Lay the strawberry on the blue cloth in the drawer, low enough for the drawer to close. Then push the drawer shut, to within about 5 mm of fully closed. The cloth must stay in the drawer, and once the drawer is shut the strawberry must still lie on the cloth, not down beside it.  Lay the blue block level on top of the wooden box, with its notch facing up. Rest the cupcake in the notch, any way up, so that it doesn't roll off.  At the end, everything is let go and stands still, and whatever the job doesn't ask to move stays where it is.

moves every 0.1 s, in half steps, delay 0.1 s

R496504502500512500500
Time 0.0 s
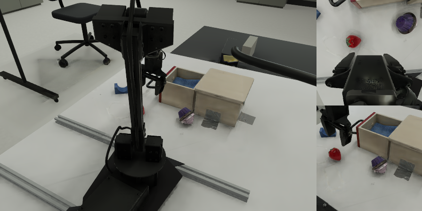C536 R494594396496600501418496557051

R497502508500524500500
R490508517500552498500
R483514524502574498500
R477524527500582498500
R475528527498590498500
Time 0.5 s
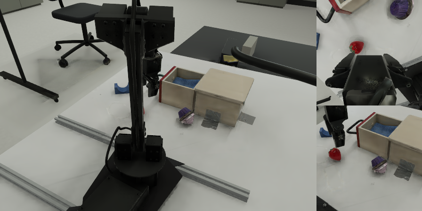C536 R492596398496600501454497589051

R475530527498592496500
R476530531500592496500
R478528533501584496500
R480528531501576496500
R485524524502550498500
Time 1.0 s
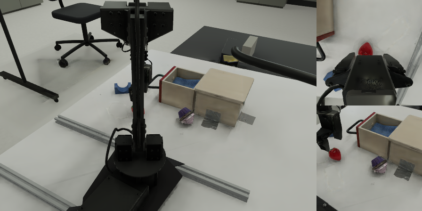C536 R486605403498600498540502592051

R490518517502526498500
R498506514504512498500
R500498514
R499496512
R501494512
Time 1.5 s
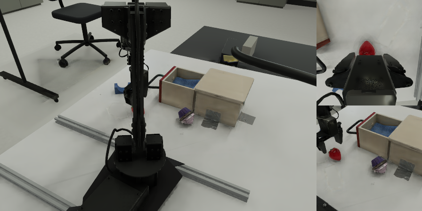C536 R484609404499600497557503582051

R501494512
R501494510
R501496508
R501498506
hold
hold
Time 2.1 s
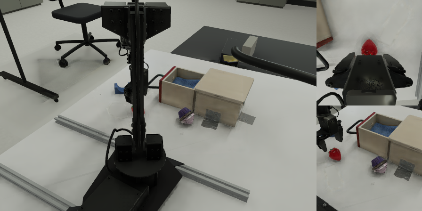C536 R484608406500600499556501583051

hold
R500518498500502500500
R501538494500504502500
R502552488
R502556486
R504548483
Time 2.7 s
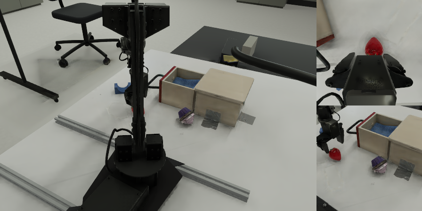C536 R484614408499600504557497582051

R502532486
R502518488496500500474
R501508490496500500474
R501504490496502500486
R503504490496502500490
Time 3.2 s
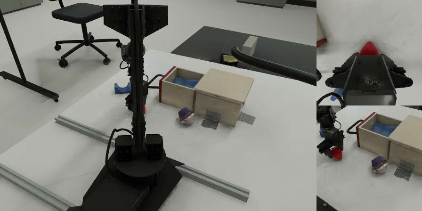C536 R484619408499600503557498582036

R503506490496502500490
R503504492498500500490
R501504492
R501504492
R501504494
R499502494
R501502494
R501502496
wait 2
R500486498
R500470498
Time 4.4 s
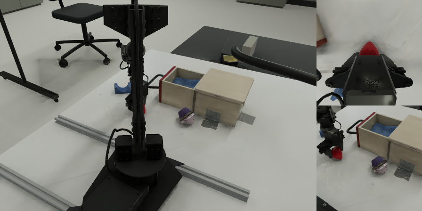C536 R484619407499600503557497582036

R509432509
R519400520
R548382544510496501490
R572380564512494501490
R602404572510496499490
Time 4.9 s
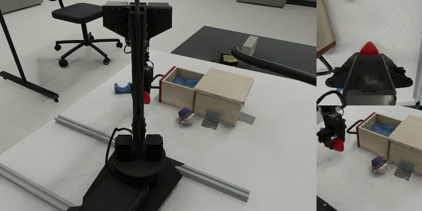C536 R490604406499600494554505584036

R618424578510494499490
R624462575508494499490
R622494572506496499490
R591520551504498498490
R563536537504498498490
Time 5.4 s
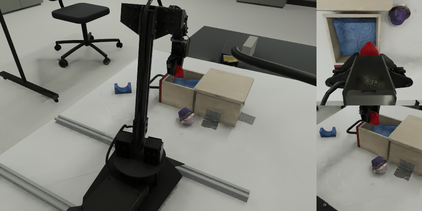C536 R516594422499600499548501587036

R533534522
R516526518506500497490
R508506513506500497490
R508494513506498497490
R508488513506500497490
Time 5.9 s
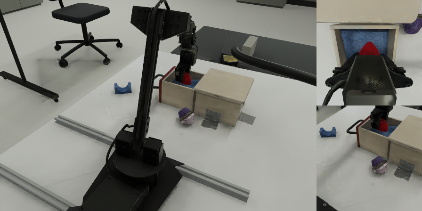C536 R521602425499600498548502588036

R507488511506500497490
R507490511506500497490
R507490511506500497490
R505492507
R505492505
R505494505
R502496504
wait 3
R500512498
R500526498
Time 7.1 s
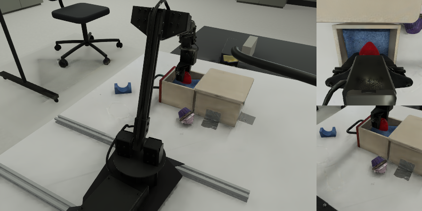C536 R521601426500600500548500588036

R497536492
R497540490
R497536488
R495528491
R497518490496498502517
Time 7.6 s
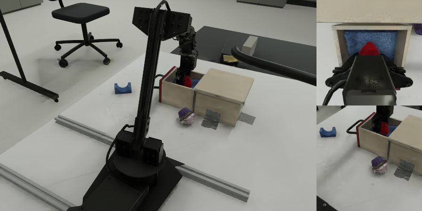C536 R522606428501600503548497588036

R497512490496498502517
R497508492496500500511
R495508495
R495508493
R495508493
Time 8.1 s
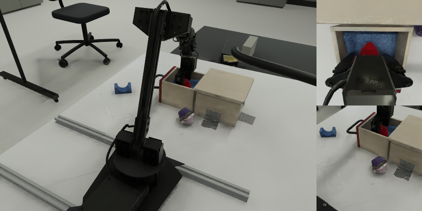C536 R522607427501600503547497588051

R495508495
R498504496
hold
hold
hold
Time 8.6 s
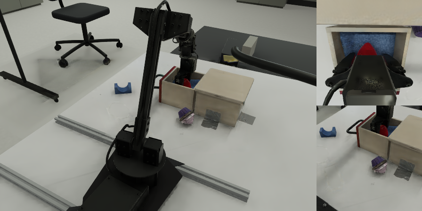C536 R522608426501600502547498588051

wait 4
R498486500
R500470502
R491440507
R481416508
R454402532
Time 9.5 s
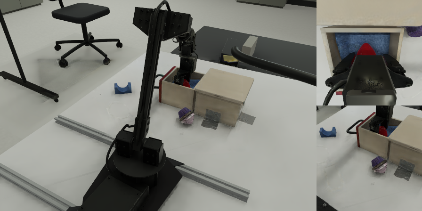C536 R521605425499600496548504588051

R425398548506498499500
R419436546504496500500
R425468542
R445512527
R460540521
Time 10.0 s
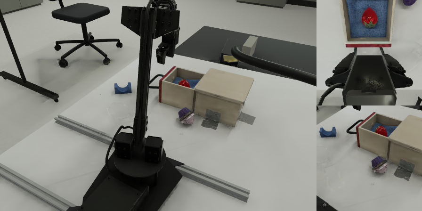C536 R505589434499600501548500588051

R477574511
R491590505
R496574497
R495548495
R496518500
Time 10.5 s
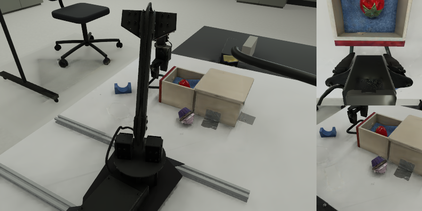C536 R502605437500600502547499588051

R496504500
hold
hold
R509500495
R523498489
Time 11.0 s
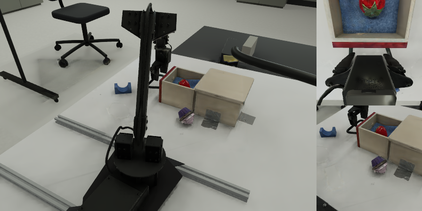C536 R502606437500600501547499588051

R544498478
R559496473
R574496465
R584492461
R594492458
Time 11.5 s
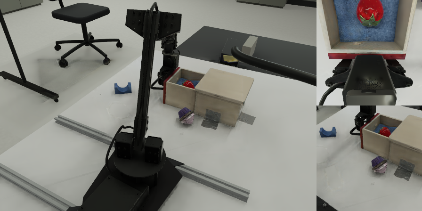C536 R510609432499600499546501589051

R595492456
R584492461
R572490467
R555492475
R542492483
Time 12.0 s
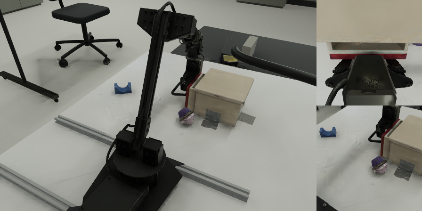C536 R527609424498600499547502588051

R531494488
R525492489
R519492492
R515492494
R514492496
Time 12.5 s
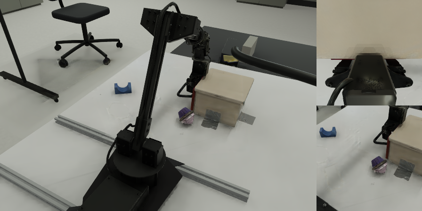C536 R531609422498600499548502588051

R514492496
R513492494
R513494494
R510494497
R506498499
R504498500
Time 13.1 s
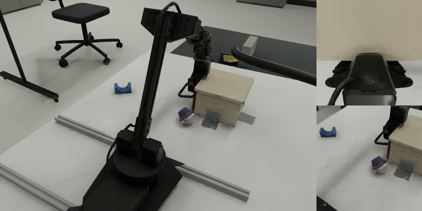C536 R532608422498600499548501588051

R504498500
hold
R504498500
hold
R494486503
R485472506
R452464516500490500500
R418464524498482500500
R375476536498472502500
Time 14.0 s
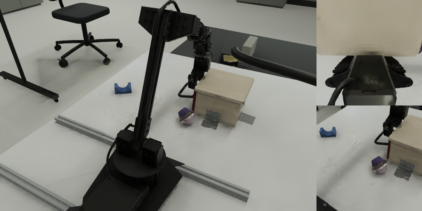C536 R530604422500600500545500589051

R344488542498462502500
R337502536498458502500
R339508532498458502500
R341518532496458502500
R341528532496458500500
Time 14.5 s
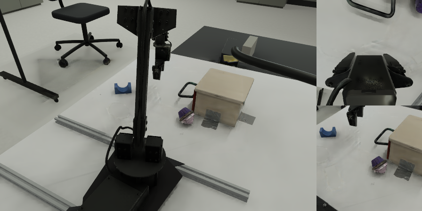C536 R498600431500600502513498599051

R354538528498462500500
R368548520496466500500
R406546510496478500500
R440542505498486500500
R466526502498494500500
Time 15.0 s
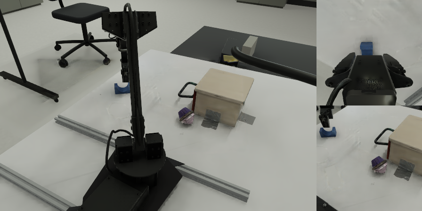C536 R472608436499600500487499599051

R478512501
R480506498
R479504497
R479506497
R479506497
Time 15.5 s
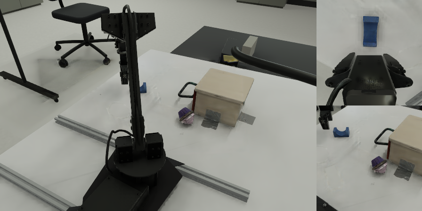C536 R471610437499600500486500599051

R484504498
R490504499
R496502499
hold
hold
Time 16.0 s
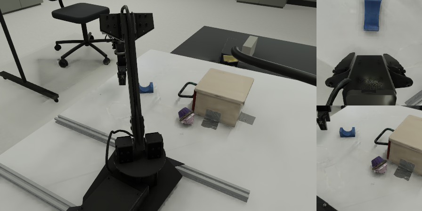C536 R469610436500600500484500599051

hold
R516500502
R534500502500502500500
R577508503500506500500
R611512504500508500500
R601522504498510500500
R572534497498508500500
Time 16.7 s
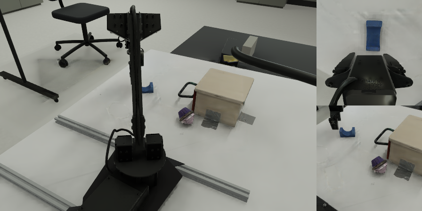C536 R482611439500600502488498599051

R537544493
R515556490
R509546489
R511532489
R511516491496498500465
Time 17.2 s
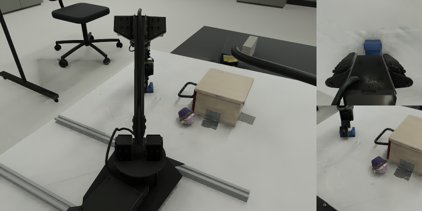C536 R487620440500600503490497599051

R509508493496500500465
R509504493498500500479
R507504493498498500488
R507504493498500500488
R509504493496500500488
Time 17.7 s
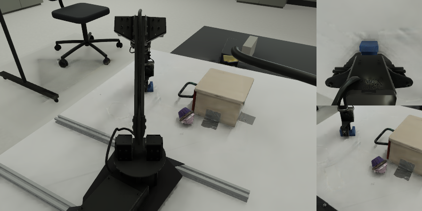C536 R488621439500600503490497599030

R505504493
R505504493
R505504495
R502502498
R502502498
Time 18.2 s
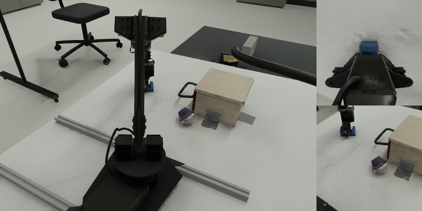C536 R488621439500600503489497599030

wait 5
R502484500
R502468498
R525436489
R544408480
R579396470506500499490
R602396463508502499490
R615410453506504499490
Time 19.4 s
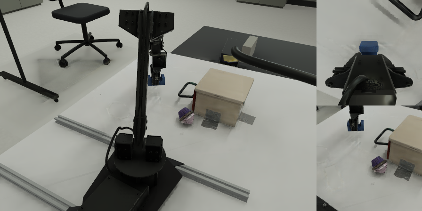C536 R501608432500600499489501599030

R621416451506504499490
R624426446506504499490
R624430444506504499490
R623440449506504497490
R628450446503504494490
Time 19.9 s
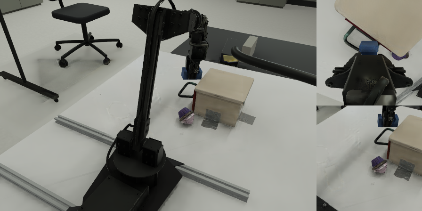C536 R527595419495600498485501599030

R630468446503512492490
R577490470503506496490
R528508495
R511520505
R503510508
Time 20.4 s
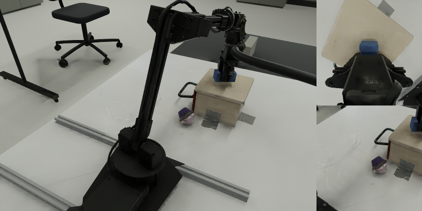C536 R550591409498600500492500600030

R501496510503498496490
R499490508
R499492510
R499492510503496496490
R499490510503496496490
R497492506
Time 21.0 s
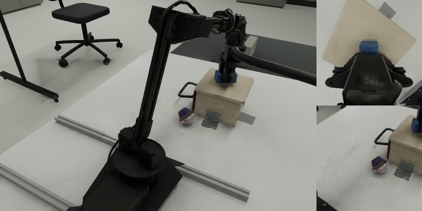C536 R550592409499600501492499600030

R500494504
R500496504
R500496502
hold
R500506502
R500514500
R500516500
R498518498
R496516499
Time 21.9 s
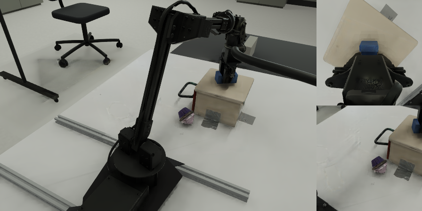C536 R551593410501600502492498600030

R496514499
R498512498498500502523
R498508498498500502523
R496508499498500502515
R496508499
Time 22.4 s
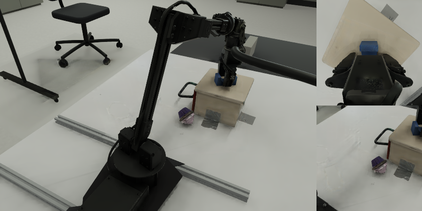C536 R551594410501600503492497600050

R498506498
R496506499
R496506499
hold
hold
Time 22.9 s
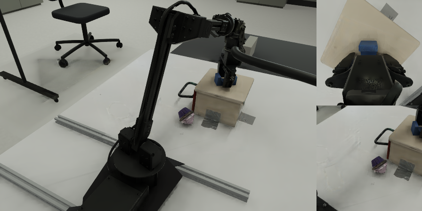C536 R551595410500600502492498600051

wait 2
R500486500
R500470500
R492450501500506500500
R484436498496510500500
R458436501491528495500
R432438500489546489500
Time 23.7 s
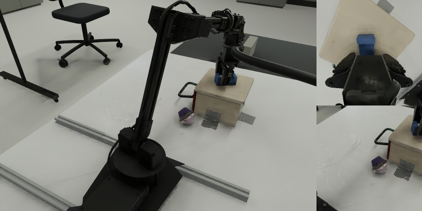C536 R548591408497600496498504600051

R409462497485552490500
R398482492482556488500
R399510484480554486500
R405528482482550486500
R431546478487536490500
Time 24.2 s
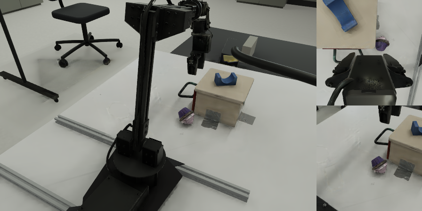C536 R526586408503598482549515586051

R455558477491522491500
R483572476495512495500
R497580474
R503562477
R504542483
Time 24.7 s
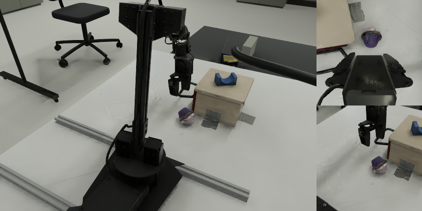C536 R517602403504597477560516578051

R505520491
R505504495
R506498499502506498500
R508498499502506498500
R506498497
